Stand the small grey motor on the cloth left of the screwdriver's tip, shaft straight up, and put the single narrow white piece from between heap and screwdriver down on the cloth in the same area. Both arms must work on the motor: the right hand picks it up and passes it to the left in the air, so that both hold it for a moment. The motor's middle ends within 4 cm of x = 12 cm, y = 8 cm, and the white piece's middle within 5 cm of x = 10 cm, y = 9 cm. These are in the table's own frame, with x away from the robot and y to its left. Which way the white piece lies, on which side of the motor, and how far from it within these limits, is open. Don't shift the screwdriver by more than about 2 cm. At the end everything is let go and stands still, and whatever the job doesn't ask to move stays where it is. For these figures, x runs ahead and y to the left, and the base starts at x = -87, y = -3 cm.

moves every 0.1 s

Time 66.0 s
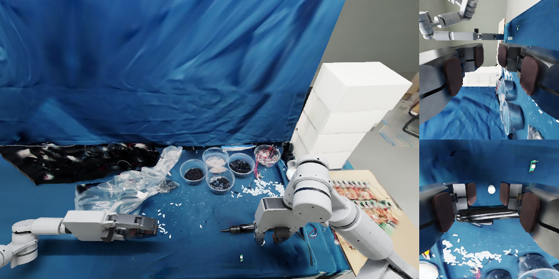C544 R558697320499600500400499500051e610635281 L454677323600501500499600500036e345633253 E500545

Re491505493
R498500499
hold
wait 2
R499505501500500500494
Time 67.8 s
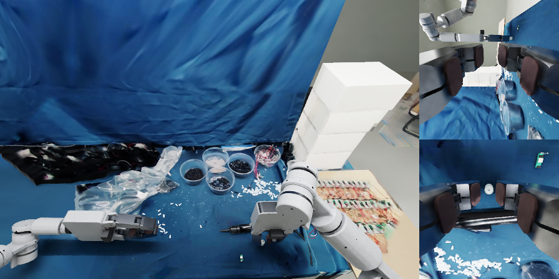C544 R556706322500600500400500500037e605640273 L454677323600501500499600500036e345633253 E500545

R500503500
R500503500e494504493
R500503500e493504492
R498503499
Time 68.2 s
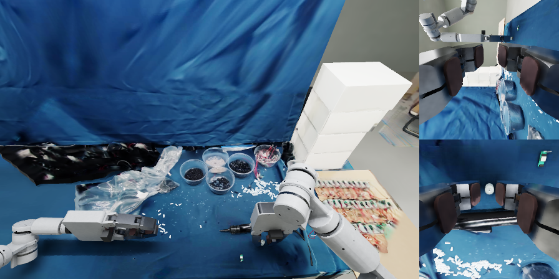C544 R557708323500600500400500500037e604640272 L454677323600501500499600500036e345633253 E500545

R500503500
R500502500
R501502500
R500502500e494503494
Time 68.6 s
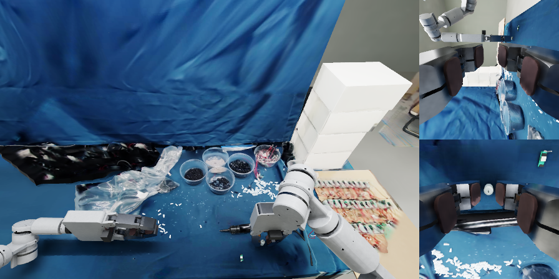C544 R557709323500600500400500500037e604641271 L454677323600501500499600500036e345633253 E500545

R500503499e493503493
R498503498
R500502500
R500502500
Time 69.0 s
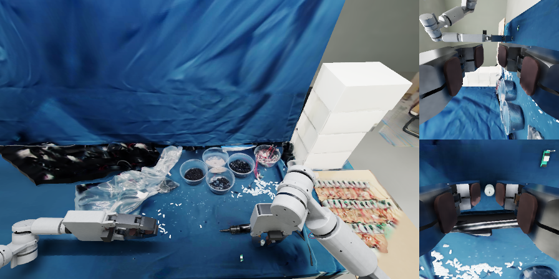C544 R557710322500600500400500500037e602641270 L454677323600501500499600500036e345633253 E500545

R500502500
R500502500
Re496502496
Re496502496
